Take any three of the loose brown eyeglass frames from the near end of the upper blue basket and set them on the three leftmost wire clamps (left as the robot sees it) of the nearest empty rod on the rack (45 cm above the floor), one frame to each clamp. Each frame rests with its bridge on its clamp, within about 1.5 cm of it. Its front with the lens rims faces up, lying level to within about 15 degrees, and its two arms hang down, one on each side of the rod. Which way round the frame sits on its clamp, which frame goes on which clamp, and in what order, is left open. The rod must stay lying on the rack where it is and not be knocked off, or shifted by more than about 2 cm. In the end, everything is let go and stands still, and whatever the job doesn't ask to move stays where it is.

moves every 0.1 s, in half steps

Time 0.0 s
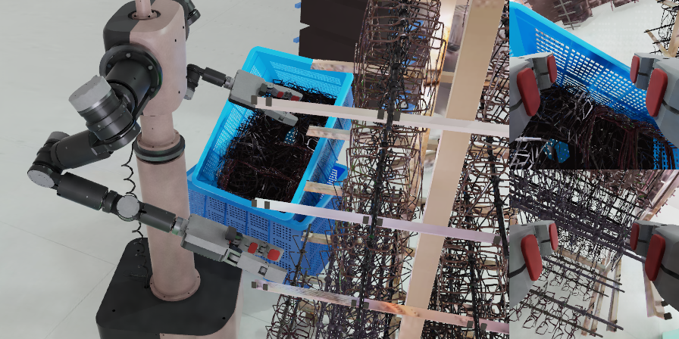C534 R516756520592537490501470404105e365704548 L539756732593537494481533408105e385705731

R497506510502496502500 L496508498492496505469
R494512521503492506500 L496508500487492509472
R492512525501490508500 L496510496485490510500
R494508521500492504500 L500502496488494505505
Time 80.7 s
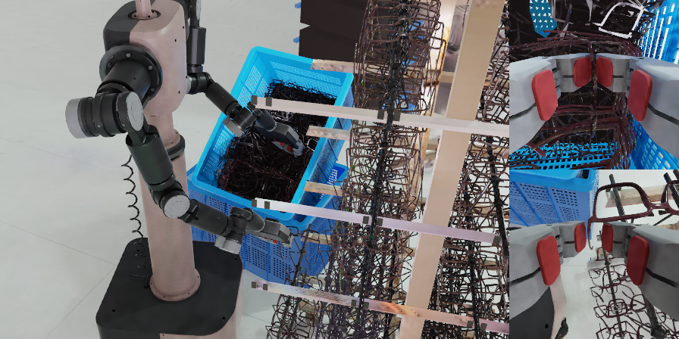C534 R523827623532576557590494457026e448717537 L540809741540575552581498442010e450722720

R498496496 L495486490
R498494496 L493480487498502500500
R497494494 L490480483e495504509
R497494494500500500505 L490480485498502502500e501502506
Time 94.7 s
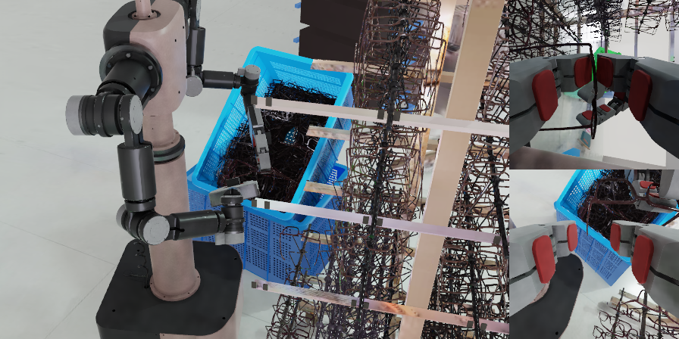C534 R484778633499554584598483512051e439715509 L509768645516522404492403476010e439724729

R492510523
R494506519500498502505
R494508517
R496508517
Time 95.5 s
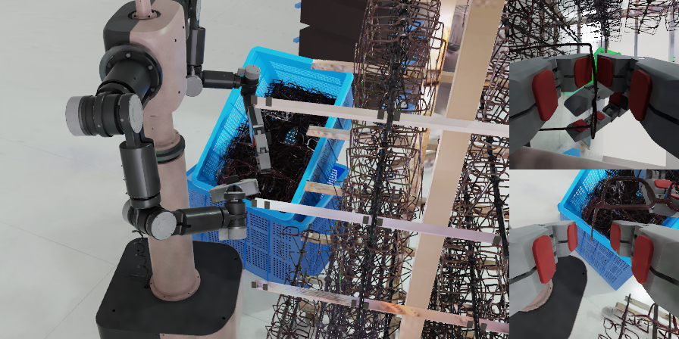C534 R482782640496554584598486514051e442716515 L509768645516522404492403476010e439724729

R497506510
R499504510500500500505
R499502508
R499504506
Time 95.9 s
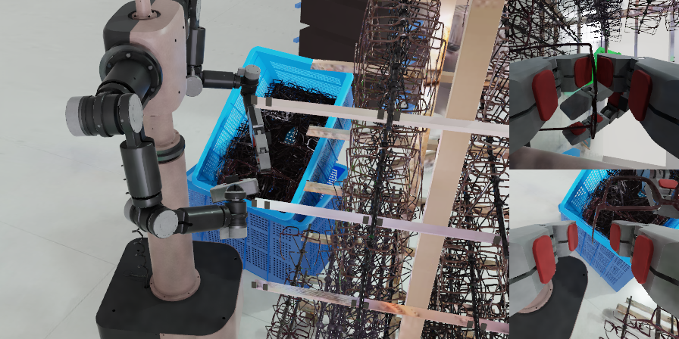C534 R481782642495554584598486515051e442717517 L509768645516522404492403476010e439724729

R499504506
R499504506500498500505
R501504506
R501504506
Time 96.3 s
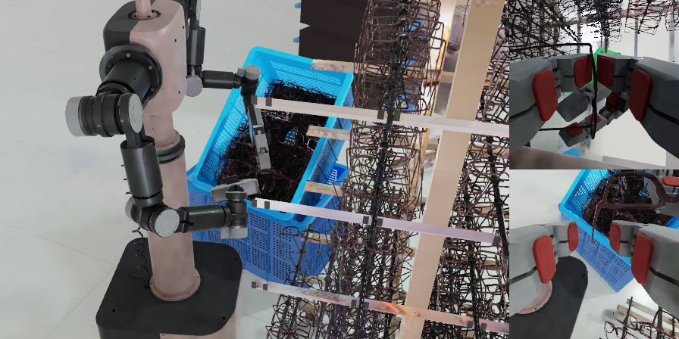C534 R481784643495554584598486515051e443717518 L509768645516522404492403476010e439724729

R499502506
R498502504500500500505
R500502504
R500502504
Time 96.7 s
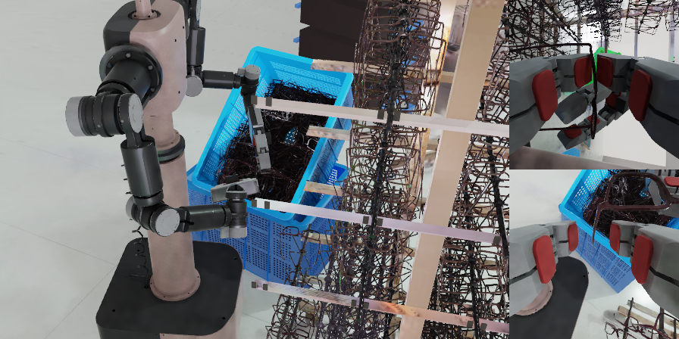C534 R481784644494554584598486516051e443717519 L509768645516522404492403476010e439724729

R500502504
R498502504500500500505
R498502504
R500502504
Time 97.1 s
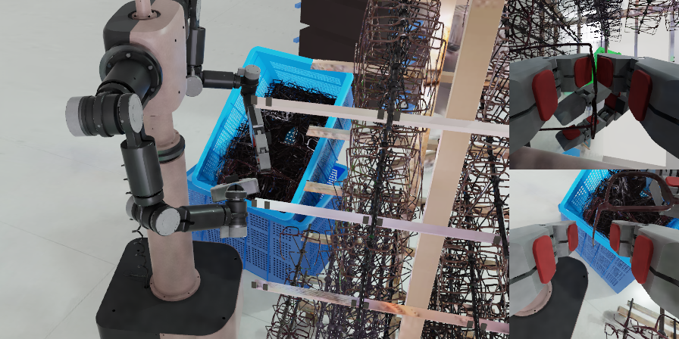C534 R481784645494554584598486516051e443717520 L509768645516522404492403476010e439724729

R500502504
R500502504500500500505
R498502504
R498502504
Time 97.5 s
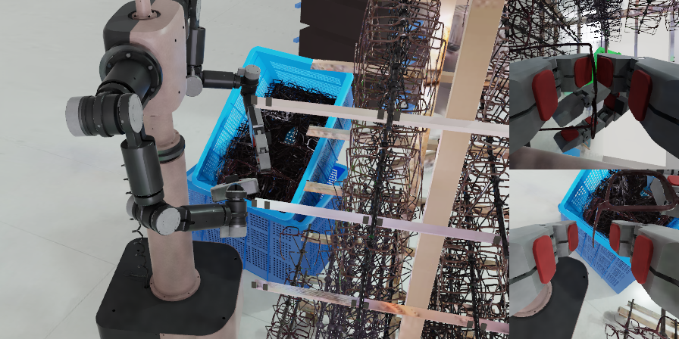C534 R481785646494554584598486515051e443718520 L509768645516522404492403476010e439724729

hold
R500500502500500500505
hold
hold
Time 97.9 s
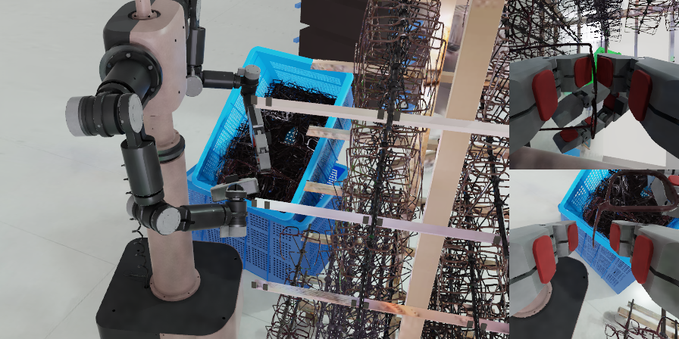C534 R481785646494554584598486516050e443718521 L509768645516522404492403476010e439724729

hold
R500500500500500500505
hold
hold
